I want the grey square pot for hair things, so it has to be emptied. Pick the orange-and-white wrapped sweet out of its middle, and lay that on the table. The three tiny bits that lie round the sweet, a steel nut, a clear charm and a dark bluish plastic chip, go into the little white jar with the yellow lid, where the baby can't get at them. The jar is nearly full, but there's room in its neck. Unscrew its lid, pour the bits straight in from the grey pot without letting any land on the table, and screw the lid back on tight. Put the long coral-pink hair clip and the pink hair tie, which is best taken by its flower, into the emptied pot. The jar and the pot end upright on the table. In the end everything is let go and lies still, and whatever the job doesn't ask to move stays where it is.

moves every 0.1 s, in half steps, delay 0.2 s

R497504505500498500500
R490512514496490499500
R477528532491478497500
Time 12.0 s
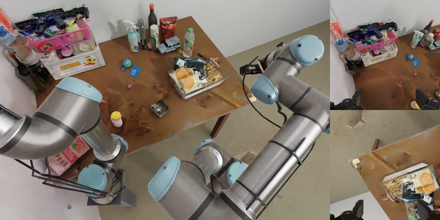C560 R593660385499587549400500499088 L370585382500587549600498503087

R460548553487464496500
R435568573483450493500
R407590592478436489500
R373614605476422488500
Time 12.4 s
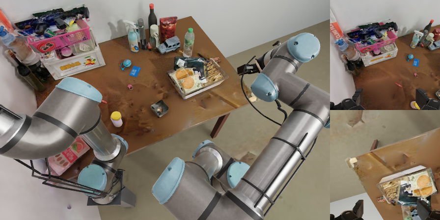C560 R591663388496589546400500491088 L370585382500587549600498503087

R337638611473412484500
R300662608473402480500
R337630580479424483500
R310646568479418481500
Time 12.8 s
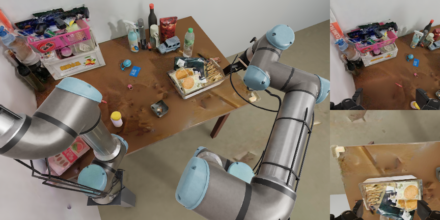C560 R577676400488593535408502461088 L370585382500587549600498503087

R285660550478414479500
R325630534483432484500
R296650518483424480500
R277664497482420478500
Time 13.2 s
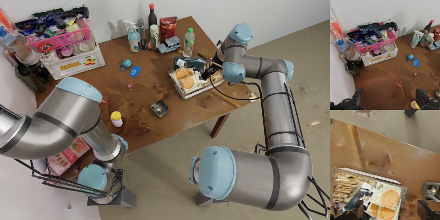C560 R554694409486597521427504432088 L370585382500587549600498503087

R321632492487436482500
R303648472487430480500
R300652455489430480500
R342620460492444485500
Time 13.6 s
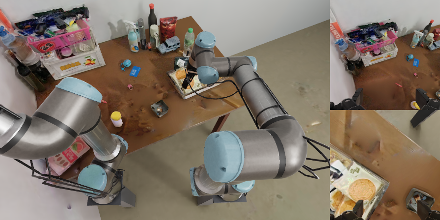C560 R533710410488599510449503414088 L370585382500587549600498503087

R342624446491444483500
R353618440494448485500
R367610438494452485500
R395588448496460488500
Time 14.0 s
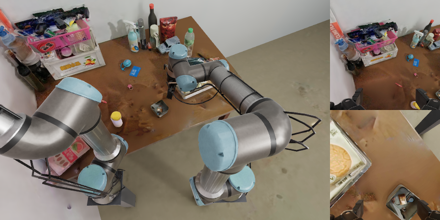C560 R509728405494600503476501403088 L370585382500587549600498503087

R429560463497472492500
R458536478497484496500
R478518489500492498500
R489508496
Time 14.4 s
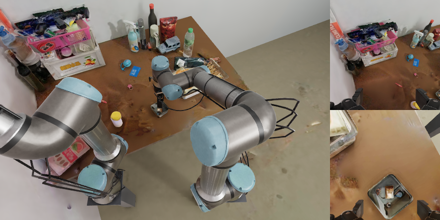C560 R496739399499600500493500400088 L370585382500587549600498503087

R496504499
hold
hold
hold
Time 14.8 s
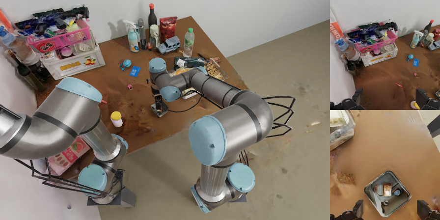C560 R494740398500600500495500400088 L370585382500587549600498503087

hold
R500512500500500500460
R501522504500498500460
R501530504500498500460
R503536504
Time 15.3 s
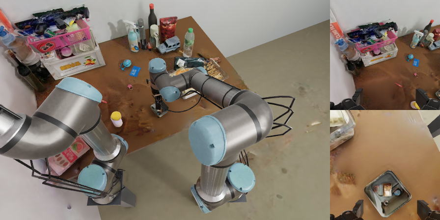C560 R494741398500600500495500400088 L370585382500587549600498503087

R503538504500498500461
R502540502500500500475
R502540502500500500487
R502540502500500500487
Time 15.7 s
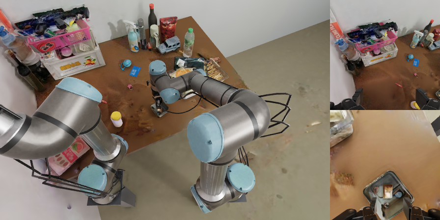C560 R494745398500600500496500400047 L370585382500587549600498503087

R500530502
R500528502
R500528502
R500526500
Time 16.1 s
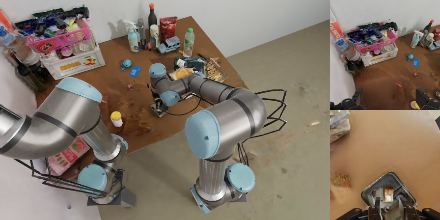C560 R494750398500600500496500400034 L370585382500587549600498503087

R502526500
R502524500
R502522500
R500520502
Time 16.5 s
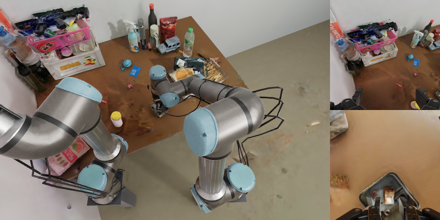C560 R494753398500600500496500400034 L370585382500587549600498503087

R500518502
R500518502
R500516502
R500514500
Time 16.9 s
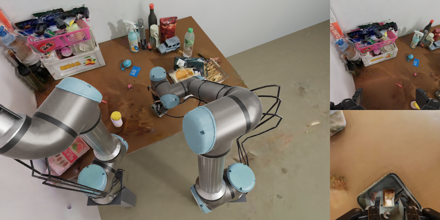C560 R494755398500600500496500400034 L370585382500587549600498503087

R502514500
R502512500
R500510500
R500508502
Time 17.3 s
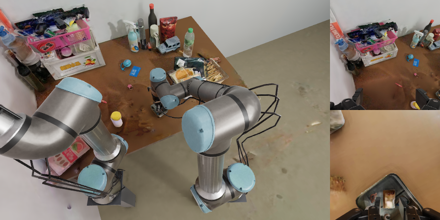C560 R494757398500600500496500400034 L370585382500587549600498503087

R500508502
R500508502
R500508502
R500508500
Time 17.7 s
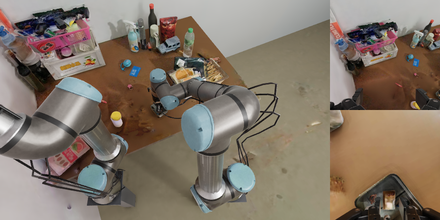C560 R494758398500600500496500400034 L370585382500587549600498503087

R502508500
R502508500
R502508500
R500508502
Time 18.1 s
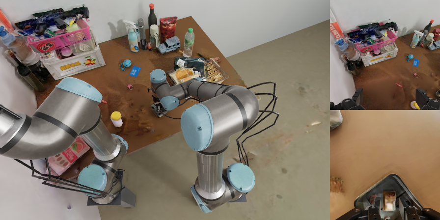C560 R494759398500600500496500400034 L370585382500587549600498503087

R500508502
R500506502
R500504502
hold
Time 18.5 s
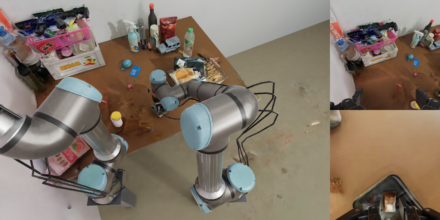C560 R494760398500600500496500400034 L370585382500587549600498503087

hold
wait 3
R500500500500500500466
R500500500500500500466
R500500500500500500466
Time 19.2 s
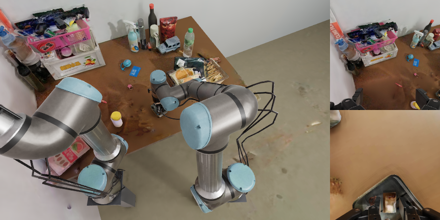C560 R494761398500600500496500400034 L370585382500587549600498503087

hold
R500500500500500500479
R500500500500500500479
R500488500500500500479
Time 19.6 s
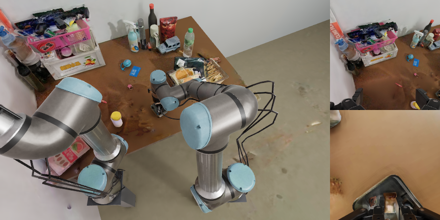C560 R494761398500600500496500400021 L370585382500587549600498503087

R500478500
R500468500
R500460502
R500456500
R500454500
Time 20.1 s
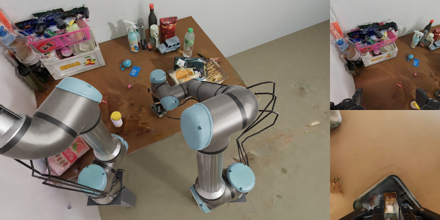C560 R494759398500600500496500400021 L370585382500587549600498503087

R498454500
R498452502
R498452502
R498452502
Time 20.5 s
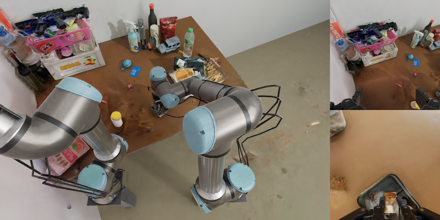C560 R494754398500600500496500400021 L370585382500587549600498503087

R500464500
R500474500
R500484500
R500490500
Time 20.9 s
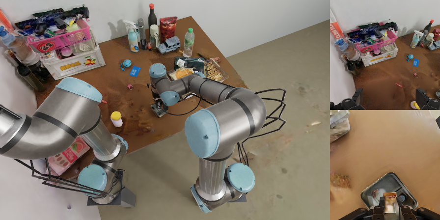C560 R494749398500600500496500400021 L370585382500587549600498503087

R498492500
R498494500
R498498500
R500500500
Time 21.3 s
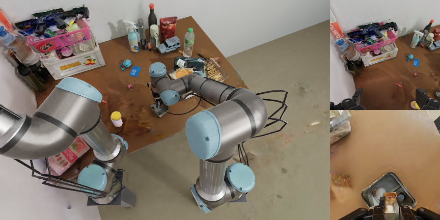C560 R494748398500600500496500400021 L370585382500587549600498503087

R500500500
hold
R455502485
R374506447
R332510425
R352510432
R395510448
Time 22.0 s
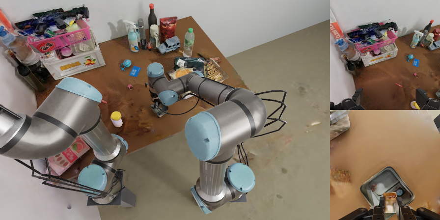C560 R489747396500600500496500400021 L370585382500587549600498503087

R440508469
R469506483
R484504490
R493504495
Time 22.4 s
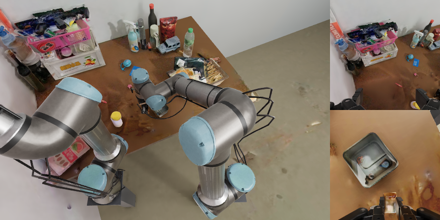C560 R475748389500600500496500400021 L370585382500587549600498503087

R495504497
R498504498
R498504498
R500504498
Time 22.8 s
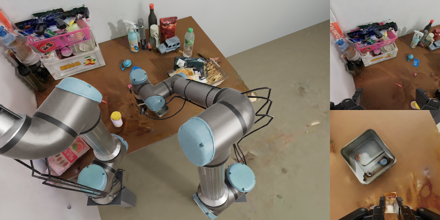C560 R473748389500600500496500400021 L370585382500587549600498503087

R500504498
R500504498
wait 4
R500512500 L504510501497510505500
R500522500 L509518503493518509500
R500530500 L513528504490528512500
R500536500 L515532506488532514500
R500538500 L517536505488536514500
R500538500 L517538505488538514500
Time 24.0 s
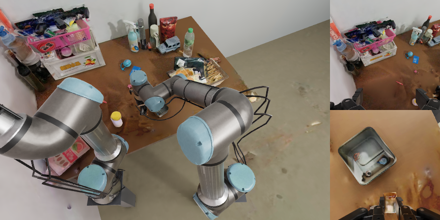C560 R473751389500600500496500400021 L370587382500588547600501497087

R500540500 L517538505488538514500
R500540500 L517538503488538514500
R500538500 L517538503488540514500
R500534500 L517538503488540514500
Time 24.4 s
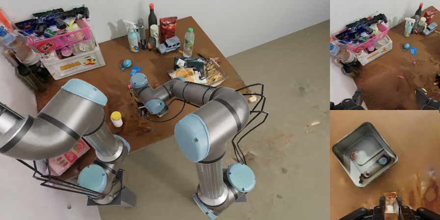C560 R473755389500600500496500400021 L372592383502591542598506482087

R500528500 L517538503486540514500
R502522500 L517538503486540514500
R502514500 L517538503488540514500
R502508500 L519538503488540514500
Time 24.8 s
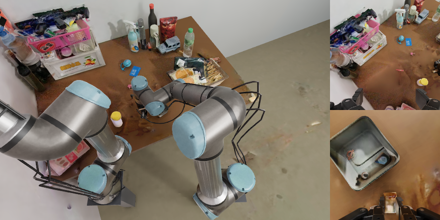C560 R473760389500600500496500400021 L374596383503593537593511465087

R500504502500500500540 L519538503488540514500
R500502502500500500540 L519538503488540514500
R500500502500500500540 L519538503488542514500
R500498502500500500540 L519538503488542512500
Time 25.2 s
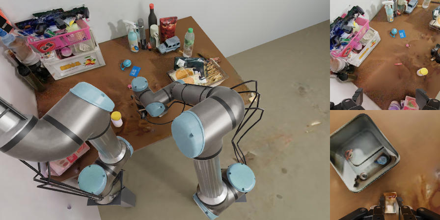C560 R473761388500600500496500400021 L376601384503595531585514450087

R500488502500500500537 L516536501488542512500
R500478502500500500523 L516536501488540512500
R500478502500500500509 L512528500491532509500
R498470502500500500507 L512526500491530507500
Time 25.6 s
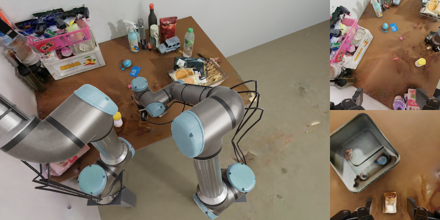C560 R473761388500600500496500400060 L379605384503597526574515435087

R498470502 L512524500491528507500
R498470502 L512524500493526507500
R498476502 L512522500493526507500
R498482502 L512522500493524507500
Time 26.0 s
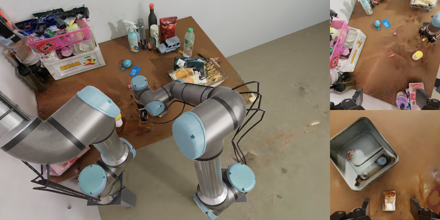C560 R473759388500600500496500400068 L380609384503598522565515425087

R500486502 L510520500493524505500
R500490502 L510518500493522505500
R500492502 L508516501495520505500
R500496502 L508516501495518505500
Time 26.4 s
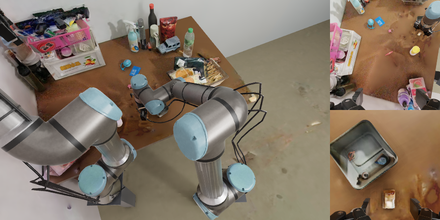C560 R473757388500600499496499400068 L381611384502598519556514418087

R498496502 L506516501497516505500
L506514499497516505500
L506512499496514503500
L506510499496512503500
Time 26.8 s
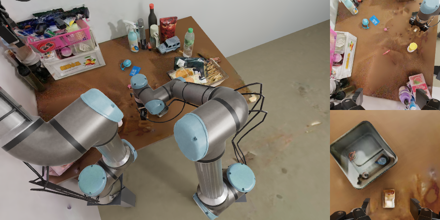C560 R473756388500600500496500400068 L382613384502599516549513414087

L504508499496510503500
L504508499496510503500
L504508499496510503500
L504508499498510502500
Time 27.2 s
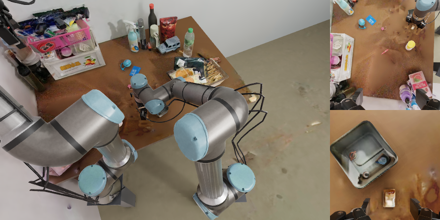C560 R473756388500600500496500400068 L383615384502599515544512411087

L504508499498508502500
L504508499498508502500
L504506499498508502500
L504506499496510503500
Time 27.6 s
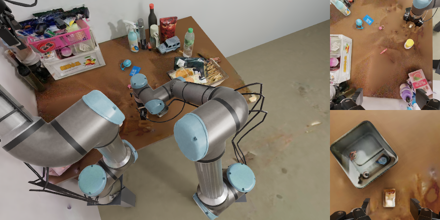C560 R473756389500600500496500400068 L383616384501599514541512410087

L504506499496510503500
L504508499496510503500
L504508499496508503500
L502508502498506500500
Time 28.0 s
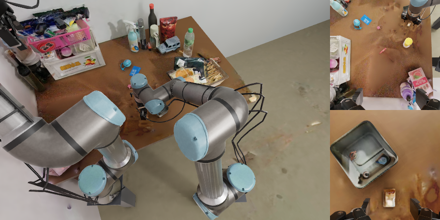C560 R473756389500600500496500400068 L384616384501599513537511408087

L502504502
L500502500
hold
hold
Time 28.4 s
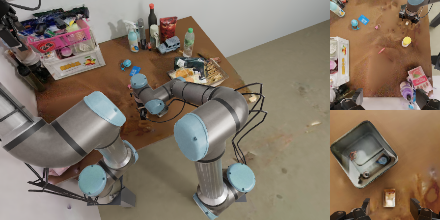C560 R473756389500600500496500400068 L384617384501599512535511407087

L497516507497504496500
L490556526492514489500
L484620553484528478500
L482696580476544461500
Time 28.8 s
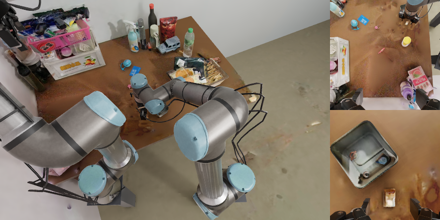C560 R473756389500600500496500400068 L384618385501599511534510407087

L489774599469560446500
L496734580474550453500
L516784576473560442500
L518714552481544456500
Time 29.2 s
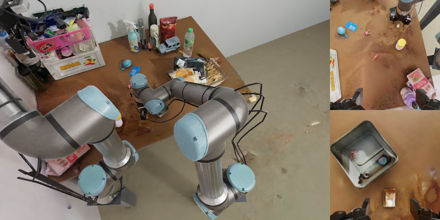C560 R473756389500600500496500400068 L382638393516599501519498402087

L543770544476554441500
L539706528483540454500
L569764515480550438500
L558702507484538452500
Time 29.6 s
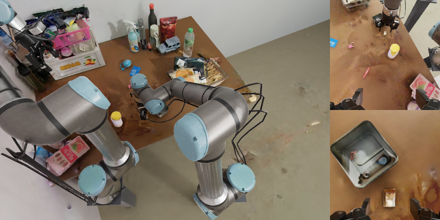C560 R473756389500600500496500400068 L383664400533594488499488401087

L591754488484546436500
L575692486488536449500
L608732463486540435500
L636748436486542423500
